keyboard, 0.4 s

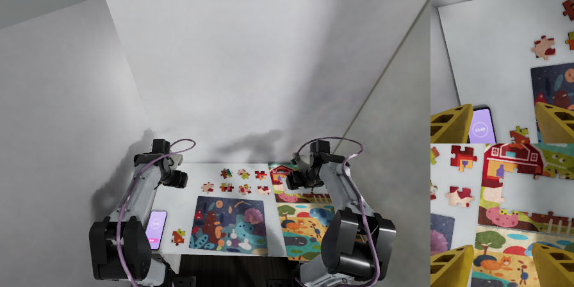R 326 672 430, -3 94 33, 99 -1 13, 61. L -187 656 440, 8 93 36, 98 -1 -20, 65. Camera 821, -2 71 71, 100 3 0

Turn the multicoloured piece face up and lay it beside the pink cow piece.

-
